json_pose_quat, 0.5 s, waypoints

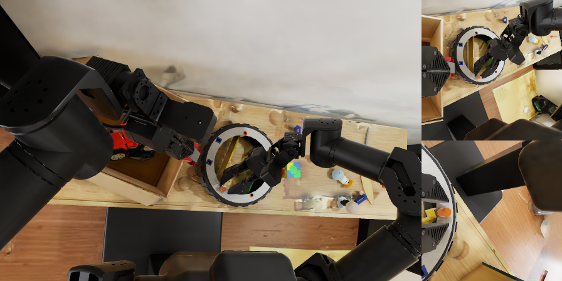R 226 -95 102, -55 44 -71, 63 77 -1, 31. L 314 113 419, -20 -54 -82, -94 34 0, 0. Camera 277 230 1019, 9 -27 -96, 8 -96 28
{"right": {"position": [0.226, -0.095, 0.102], "rotation": [0.360, -0.313, -0.870, -0.121], "gripper": 0.031}, "left": {"position": [0.314, 0.113, 0.419], "rotation": [0.246, 0.547, -0.782, 0.173], "gripper": 0.000}}

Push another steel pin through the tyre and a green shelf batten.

{"right": {"position": [0.269, -0.129, 0.169], "rotation": [0.360, -0.313, -0.870, -0.122], "gripper": 0.032}}
